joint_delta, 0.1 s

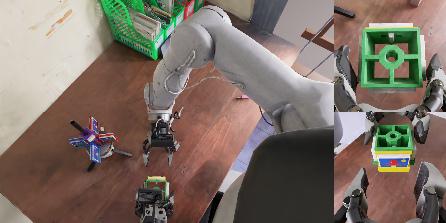R joints -162 69 96 -86 -39 -16 -70, 293 -101 134, -29 90 -31, 95 31 2, 71. L joints 76 -50 -37 -118 66 -16 -32, 271 -20 105, 27 -76 -60, -95 -30 -4, 101. Camera 229 -14 903, 12 -34 -93, -94 -34 0

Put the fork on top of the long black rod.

R504484508502490493503501 L500500500500500500500460
